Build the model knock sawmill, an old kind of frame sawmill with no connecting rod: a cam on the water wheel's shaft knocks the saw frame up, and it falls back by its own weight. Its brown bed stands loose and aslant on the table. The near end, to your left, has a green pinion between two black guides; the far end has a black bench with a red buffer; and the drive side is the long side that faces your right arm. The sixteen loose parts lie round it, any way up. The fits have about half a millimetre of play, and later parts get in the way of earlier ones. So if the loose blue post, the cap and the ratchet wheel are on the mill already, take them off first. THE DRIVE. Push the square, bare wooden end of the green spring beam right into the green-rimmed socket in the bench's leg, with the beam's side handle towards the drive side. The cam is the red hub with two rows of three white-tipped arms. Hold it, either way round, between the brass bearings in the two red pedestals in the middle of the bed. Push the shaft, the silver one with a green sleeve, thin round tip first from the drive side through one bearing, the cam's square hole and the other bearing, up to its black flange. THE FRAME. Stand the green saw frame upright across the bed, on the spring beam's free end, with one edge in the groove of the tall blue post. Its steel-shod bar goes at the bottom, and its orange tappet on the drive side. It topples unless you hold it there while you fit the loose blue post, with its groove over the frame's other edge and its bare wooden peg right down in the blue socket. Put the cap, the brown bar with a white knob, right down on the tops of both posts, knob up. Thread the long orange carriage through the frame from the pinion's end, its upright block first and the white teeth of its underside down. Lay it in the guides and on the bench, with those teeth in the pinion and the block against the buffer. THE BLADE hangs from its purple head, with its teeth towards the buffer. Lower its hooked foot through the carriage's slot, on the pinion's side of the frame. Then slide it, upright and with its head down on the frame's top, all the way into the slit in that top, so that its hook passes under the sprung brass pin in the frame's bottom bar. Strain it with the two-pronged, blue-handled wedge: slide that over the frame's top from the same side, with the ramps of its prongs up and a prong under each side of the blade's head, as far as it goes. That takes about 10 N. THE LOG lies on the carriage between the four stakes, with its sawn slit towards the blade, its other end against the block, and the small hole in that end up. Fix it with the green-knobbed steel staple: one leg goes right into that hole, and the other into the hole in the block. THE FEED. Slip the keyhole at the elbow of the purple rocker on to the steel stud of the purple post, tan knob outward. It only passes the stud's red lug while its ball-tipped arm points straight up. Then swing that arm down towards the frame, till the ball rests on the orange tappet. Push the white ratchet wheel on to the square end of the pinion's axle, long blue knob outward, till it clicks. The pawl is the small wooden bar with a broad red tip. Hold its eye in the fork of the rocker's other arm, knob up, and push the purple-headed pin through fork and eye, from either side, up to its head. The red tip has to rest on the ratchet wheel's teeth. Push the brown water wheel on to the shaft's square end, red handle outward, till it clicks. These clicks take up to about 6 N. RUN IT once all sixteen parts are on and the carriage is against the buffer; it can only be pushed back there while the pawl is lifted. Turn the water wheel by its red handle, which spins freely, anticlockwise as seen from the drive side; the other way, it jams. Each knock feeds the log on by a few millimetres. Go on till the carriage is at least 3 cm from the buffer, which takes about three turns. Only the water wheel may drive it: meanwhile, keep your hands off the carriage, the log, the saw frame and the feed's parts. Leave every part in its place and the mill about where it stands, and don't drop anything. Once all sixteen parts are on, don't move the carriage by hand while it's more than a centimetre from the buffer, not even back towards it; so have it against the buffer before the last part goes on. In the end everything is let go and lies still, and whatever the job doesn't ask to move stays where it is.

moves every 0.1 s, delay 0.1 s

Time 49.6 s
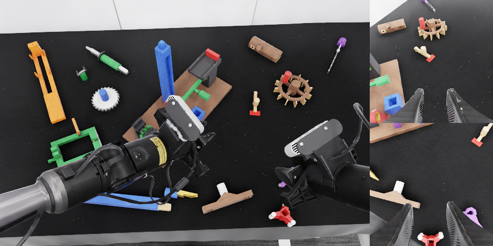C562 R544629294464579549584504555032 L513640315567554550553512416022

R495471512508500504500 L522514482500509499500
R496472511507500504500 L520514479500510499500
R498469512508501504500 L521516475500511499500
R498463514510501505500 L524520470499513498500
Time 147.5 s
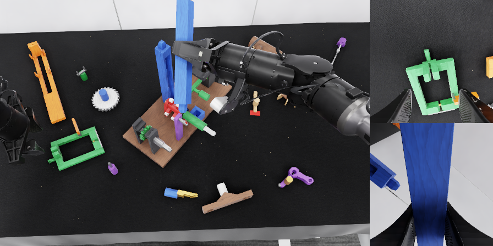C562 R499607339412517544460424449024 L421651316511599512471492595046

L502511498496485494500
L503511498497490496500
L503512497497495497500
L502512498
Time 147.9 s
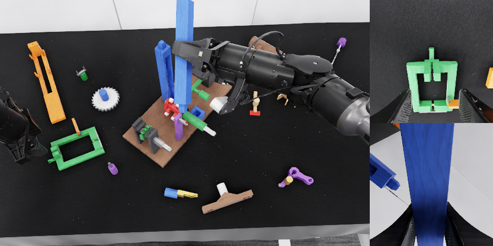C562 R499607339412517544460424449024 L421653316515598511457497590046

L502512498
L502511498
L503511498
L503511497
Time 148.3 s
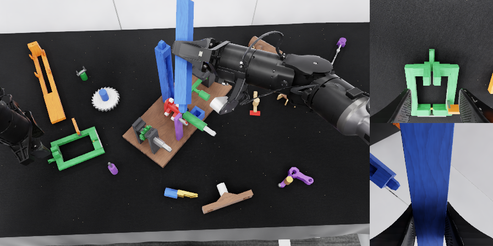C562 R499607339412517544460424449024 L421656316515598510456497590046

L503508497
L502505497
L502503497
L502503497
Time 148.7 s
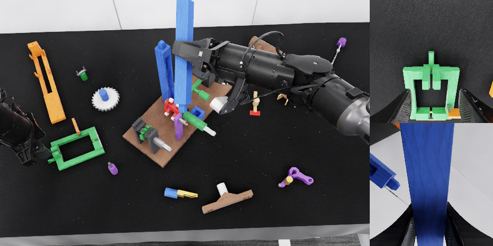C562 R499607339412517544460424449024 L421658316515598510456497590046

L502503496
L502503496
L502502497
L501501498
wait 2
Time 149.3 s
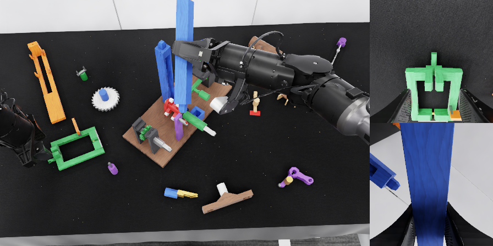C562 R499607339412517544460424449024 L421658315516598509456498590046

hold
hold
L502508501
L503514502
L503517503501501500500
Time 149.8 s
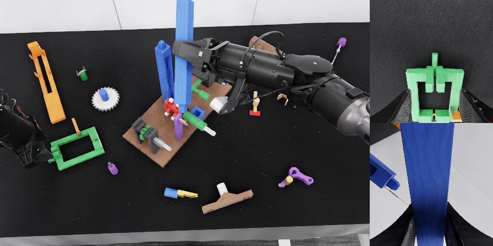C562 R499607339412517544460424449024 L422660315516598509456499590046

L503515503
L502512503
L502511502
L502510502
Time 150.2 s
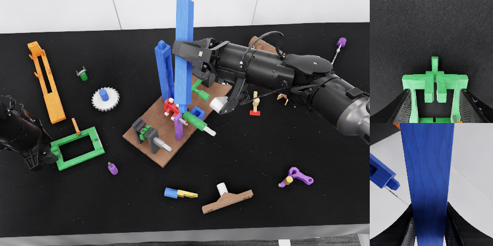C562 R499607339412517544460424449024 L423665316516598510457498590046

L502508501
L502507502
L502508502
L501506501
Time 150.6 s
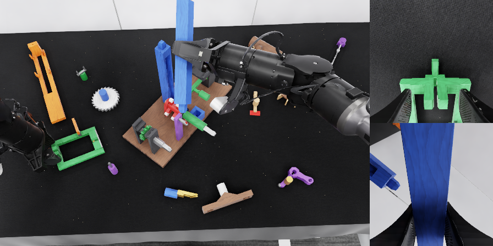C562 R499607339412517544460424449024 L423667316516598510457498590046

L500504501
hold
hold
hold
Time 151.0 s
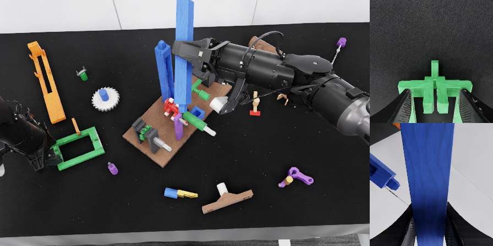C562 R499607339412517544460424449024 L423668316516598510457498590046

L501501501
L502501501
L502501500
hold
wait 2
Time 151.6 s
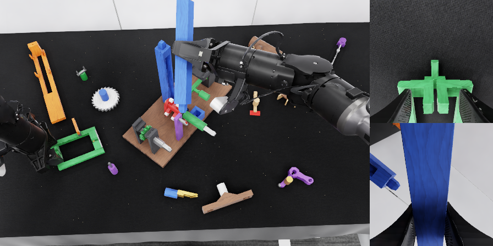C562 R499607339412517544460424449024 L424668316516598510458498591046

hold
L500500500500499500460
L500500500500499500460
L500500500500499500469
L500500500500500500478
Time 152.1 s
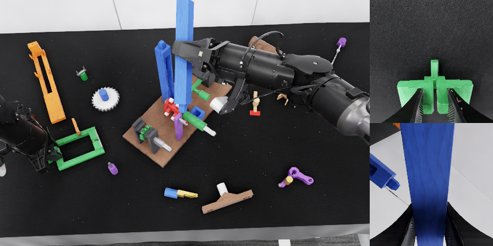C562 R499607339412517544460424449024 L424668316516598510458498591023

L500500500500500500478
L500500500500500500478
R501501500497501502490 L499494500
R502503500493502503490 L498488500
R504505500489503506490 L499479500501501501490
R505508500485504507490 L499470501
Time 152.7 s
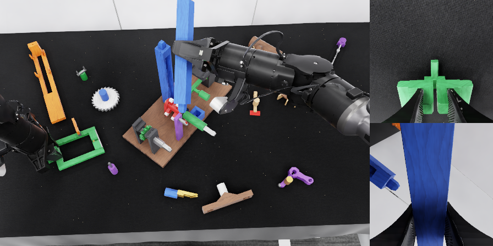C562 R499607339412517544461421453024 L424667316516598510457498590023

R506511500482504509490 L504466501506506501490
R507512500479505510490 L510465501509511501490
R508513499478505511490 L515466501512516501490
R507513499478506512490 L518466502514519501490
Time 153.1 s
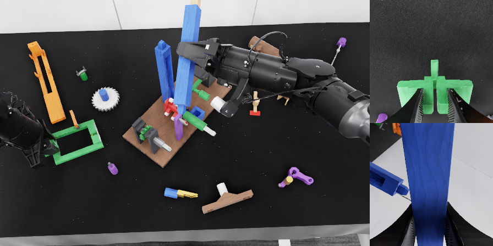C562 R501610339413518545467410473024 L426657317516597516465490593023

R507513499478506512490 L520467501516519501490
R507512499478506512490 L521468501517520501490
R508512499478506512490 L521471499517520501490
R508512499478506512490 L521473499517520501490
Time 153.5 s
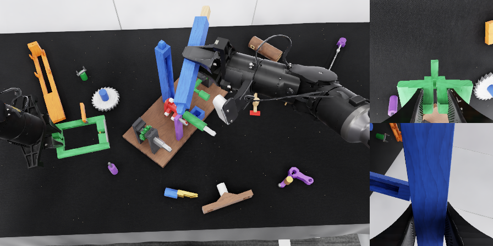C562 R503613338414519547477403497024 L433648316520594528485475596023

R508512499478506513490 L520474499518519502490
R507512498478506513490 L519474499519519502490
R507512498478506513490 L518474499519518503490
R507512497478506513490 L518474499519518503490
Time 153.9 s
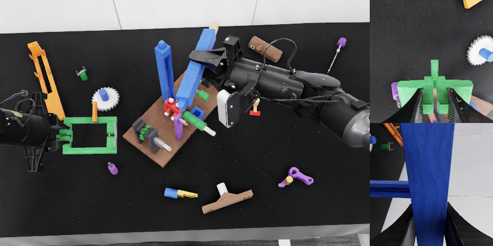C562 R505616338415519549490403521024 L440641315525588540506458590023

R507512498478506513490 L517474498520518504490
R507512497478506513490 L516474498520518505490
R507512497479506513490 L514476498520517506490
R507511497479506513490 L513477499520516506490
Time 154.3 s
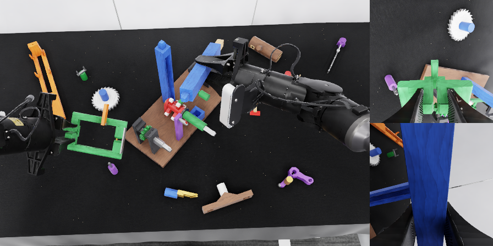C562 R507619337416520551504410543024 L445635314529581550525443578023

R508511497479506513490 L511478501521516507490
R508511497479506513490 L510479503521516508490
R508512497479507513490 L509480505521515510490
R507512497479507513490 L508481506521514510490
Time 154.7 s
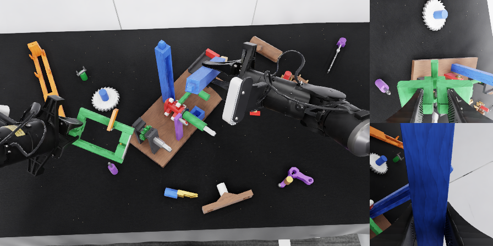C562 R510621337417521552519423561024 L449631314533573560543432560023

R507512497479507514490 L506483509521513512490
R508512497479507514490 L505483511522513513490
R508512497480507514490 L505483512522513514490
R508511496480507513490 L505483513522513514490
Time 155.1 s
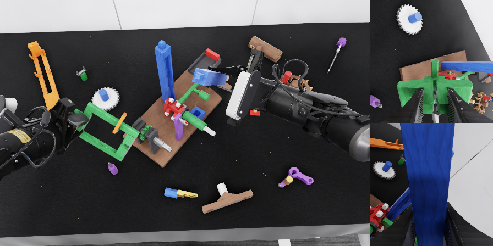C562 R512624336419522554534443574024 L452628316533565568560430539023

R508511496480507513490 L507482513522513514490
R508511496480507514490 L509482514522513514490
R508512496480507514490 L511481514522513513490
R507512496480507514490 L512481514522513514490
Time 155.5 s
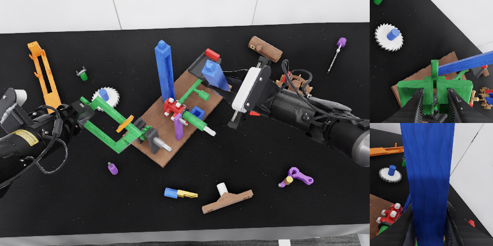C562 R515627336421524556547466581024 L455625319535556575574434515023

R507510496482507513490 L515482514521513514490
R506509496484506512490 L517483515521512513490
R505508496487505509490 L518483514520512513490
R504507497489504508490 L519483513519512512490
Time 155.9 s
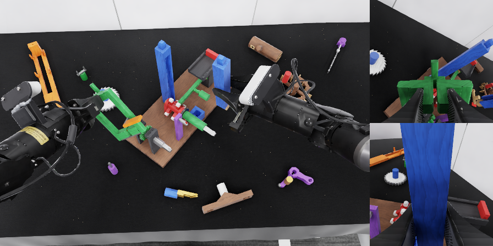C562 R517629335422525558557487581024 L460622323539547579583445492023

R503506497492503506490 L521483512518511511490
R503506497493503505490 L521483511518511510490
R502505497494502504490 L525483512519511509490
R502505497495502504490 L528482513520512510490
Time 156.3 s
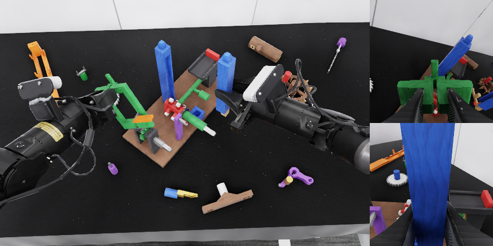C562 R518630335423525559560496580024 L467620327544539581586457473023

R502504498496501503490 L534483514520512511490
R501504498 L539482515520513511490
R500503498 L530482511517509507490
R500503497 L531484511515508506490
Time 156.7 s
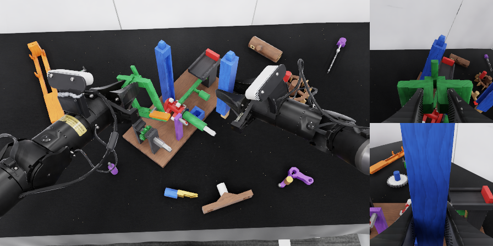C562 R519630335424525560561500579024 L478620331551533579586475455023

R500503497 L535486512514508506490
R500502498 L536486513513508506490
L538489512512508506490
L539492512511507505490
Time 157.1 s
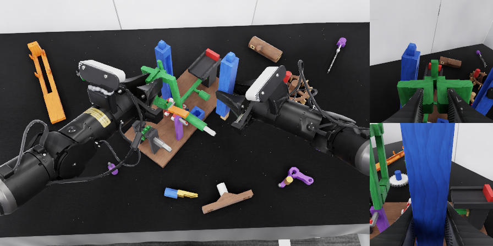C562 R519631335423525559561501579024 L489620334557530577582486445023

L535492511510506504490
L532499513510505505490
L529502514510505505490
L523501512509504503490
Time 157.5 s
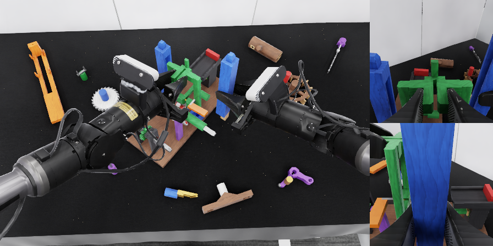C562 R519631334423525559561501579024 L500624338560530574579495438023

L511502511507502501490
L502501510507502500490
L497500510506501499490
L495502509505500499490
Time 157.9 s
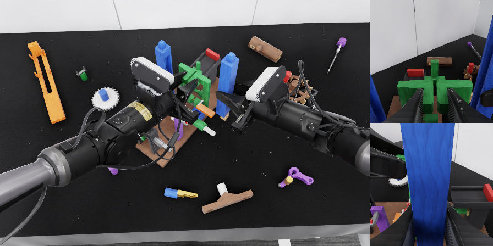C562 R519631334423525559561501579024 L503629340562529573576501435023

L496500507504500499490
L495498507503500499490
L495497506503500499490
L494497506503500499490
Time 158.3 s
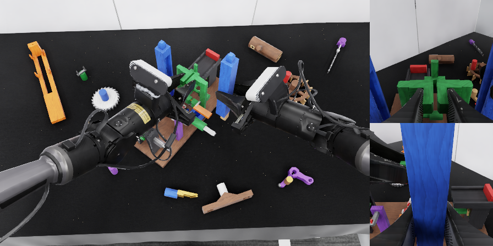C562 R519631334423525559561501579024 L502631341562529573576501435023

L494498506503499499490
L494499506503499498490
L496497506503500498490
L497494505503500498490
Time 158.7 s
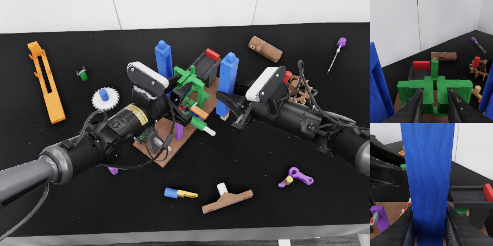C562 R519631334423525559561501579024 L500634341561530573577501436023

L498492504504500499490
L499491504504500499490
L499491504503500499490
L498491504503499499490
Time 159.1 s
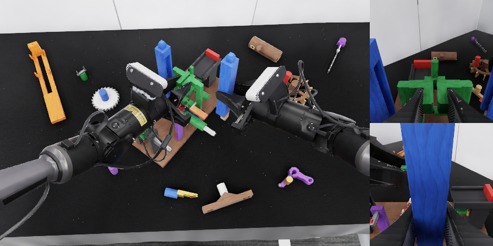C562 R519631334423525559561501579024 L500634342562529573576501435023

L499492504503499499490
L500492503
L500494502
L500496502
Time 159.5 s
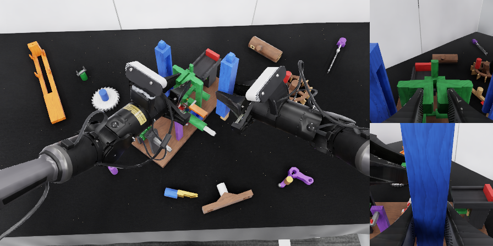C562 R519631334423525559561501579024 L500633342561528574576502436023

L500497501
L500498500
hold
hold
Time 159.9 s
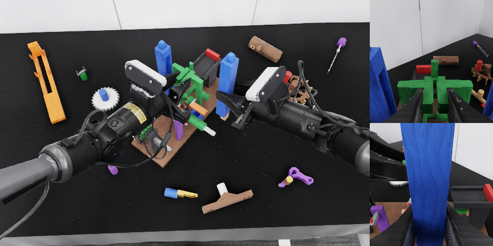C562 R519631334423525559561501579024 L500632343561527574577502436023

hold
L498502500
L496504501
L495506501
L494509501
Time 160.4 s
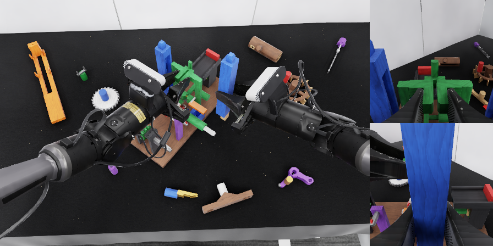C562 R519631334423525559561501579024 L499632343561526575577502437023

L496509499
L498508499
L500507498
L500507498
